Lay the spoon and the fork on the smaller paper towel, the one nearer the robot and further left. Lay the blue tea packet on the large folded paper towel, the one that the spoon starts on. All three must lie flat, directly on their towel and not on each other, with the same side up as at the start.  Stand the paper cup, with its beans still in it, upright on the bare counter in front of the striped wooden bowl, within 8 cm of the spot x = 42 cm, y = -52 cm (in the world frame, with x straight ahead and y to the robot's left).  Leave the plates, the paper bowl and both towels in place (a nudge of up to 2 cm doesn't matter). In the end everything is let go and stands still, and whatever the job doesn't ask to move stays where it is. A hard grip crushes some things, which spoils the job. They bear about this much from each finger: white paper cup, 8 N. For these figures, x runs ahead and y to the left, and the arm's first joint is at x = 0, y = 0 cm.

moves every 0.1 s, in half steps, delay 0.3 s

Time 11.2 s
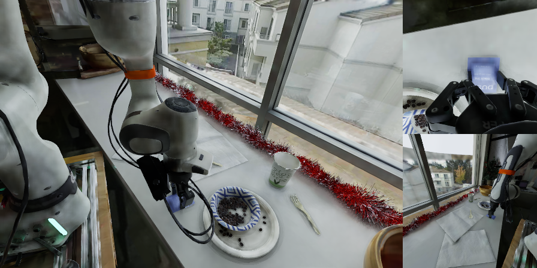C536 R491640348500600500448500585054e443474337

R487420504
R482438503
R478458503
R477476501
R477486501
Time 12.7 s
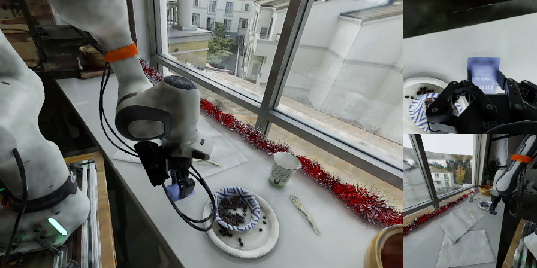C536 R490627349500600500448500586054e428469331

R502504499
R502504499
R502504499
R502504499
R502504499
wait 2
R504502499
R504500501
R506500500
R506500500
R504500501
hold
R513500528500506500490
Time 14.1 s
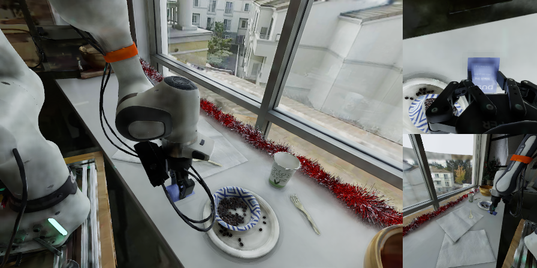C536 R490628349500600500448500586054e429469331

R525500555500514500490
R523500556500514500490
R524502572501522502490
R526504580501528502490
R530504591501534504490
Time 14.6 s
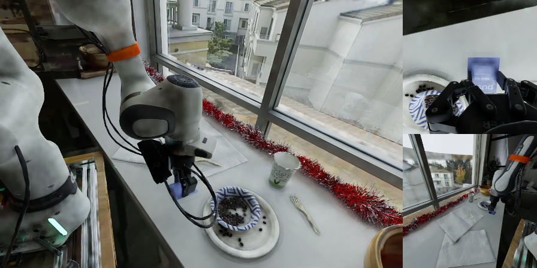C536 R493627353501600500451500587054e430469333

R523504575499528504490
R523506577500530506490
R524506578499532504490
R529504587499536504490
R520504573499530504490
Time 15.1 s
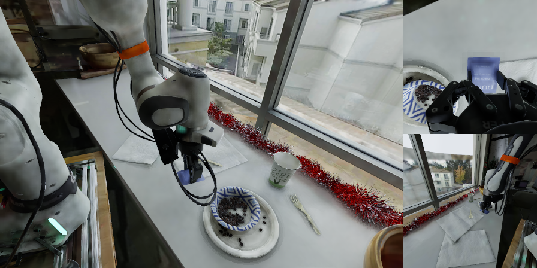C536 R499627366502600500465500594054e435471338

R523504577500530506490
R526504578500532506490
R531502589499536504490
R523504575499530504490
R521504577499530504490
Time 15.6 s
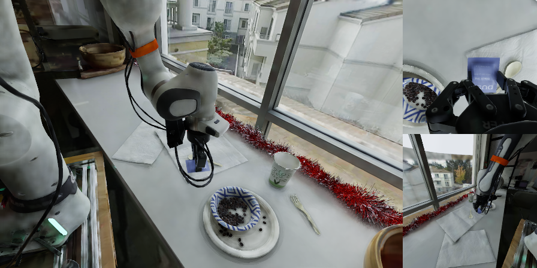C536 R506627381502600500485500599054e440474345

R522504579500532506490
R529502587500536506490
R522502573500528506490
R523504577499528504490
R524506580499530504490
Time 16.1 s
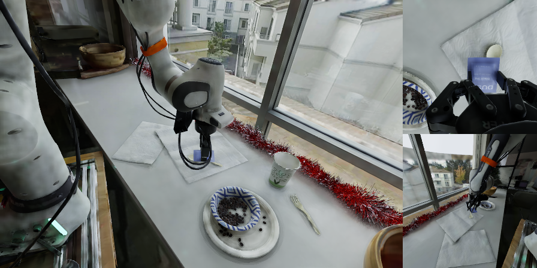C536 R512627395502600500503500600054e445478351

R527506588499534504490
R522506573500528506490
R518522559500518506490
R516532545499512504490
R512538538499508504490
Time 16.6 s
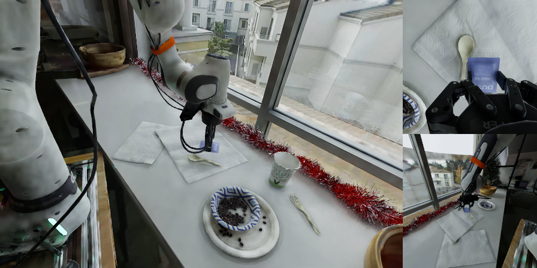C536 R517628408502600500519499598054e449482358

R509536535499506504490
R507532531501506504490
R504520526501506504490
R500516521501506504490
R497514518
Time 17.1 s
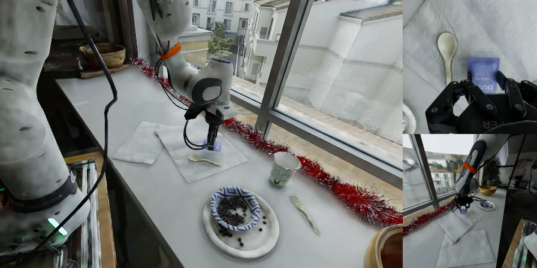C536 R520634413501600499521500598054e452487363

R494516514
R493516512
R493518512
R496514514
R496508514504504501524
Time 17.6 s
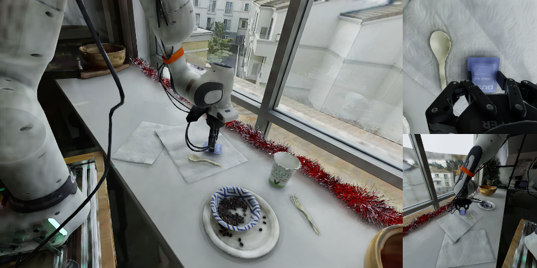C536 R520638414500600499522501598054e455490365

R496502516504504501524
R496498514504504501524
R494498514504504501517
R494498514504504501508
R493498512
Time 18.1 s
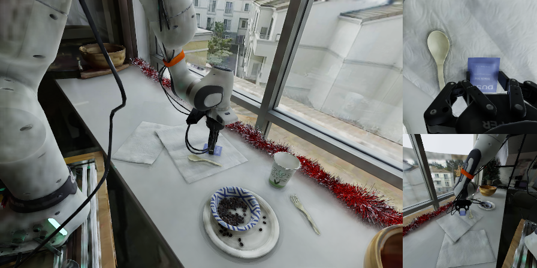C536 R520640414500600499522501598070e456491366

R494498508
R497498503
hold
hold
hold
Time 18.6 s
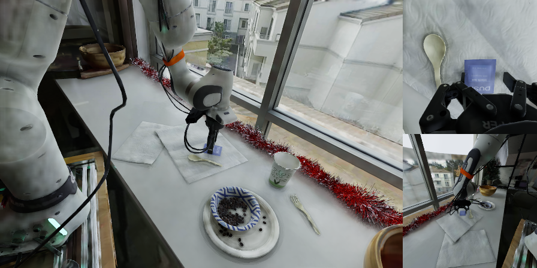C536 R520639416500600500524500597078e455490366

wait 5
R499468498
R499438496
R493410469498500501510
R481390437497500503510
R470420407497502503507
R464454388
R458490381
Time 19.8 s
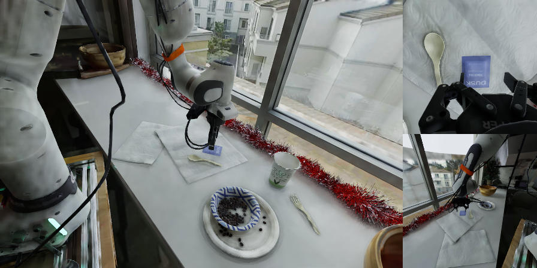C536 R521630415501600502525498597088e452486362

R466504410
R473522433
R481532451
R486536460
R490538466
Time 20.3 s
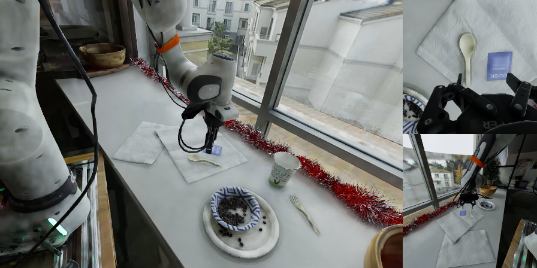C536 R516628399500600500527500596088e448480355

R493536471
R498528480
R500524485
R501522491
R500524494
